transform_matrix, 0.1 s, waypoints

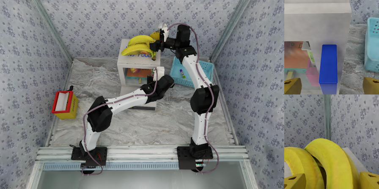R 527 -48 391, 39 92 -10, 92 -39 1, 52. L 396 -91 227, 90 -6 -42, -6 -100 0, 60. Camera -161 -1 978, 50 0 -86, -1 -100 0
right matrix: 0.028 0.921 0.388 0.527 0.096 -0.388 0.917 -0.048 0.995 0.012 -0.099 0.391; gripper: 0.052
left matrix: 0.423 -0.062 0.904 0.396 -0.026 -0.998 -0.056 -0.091 0.906 0.000 -0.424 0.227; gripper: 0.060

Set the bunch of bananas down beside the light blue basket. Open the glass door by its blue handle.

right matrix: 0.045 0.904 0.426 0.535 0.091 -0.428 0.899 -0.050 0.995 -0.001 -0.101 0.385
left matrix: 0.423 -0.081 0.903 0.400 -0.028 -0.997 -0.076 -0.093 0.906 0.007 -0.424 0.227; gripper: 0.059
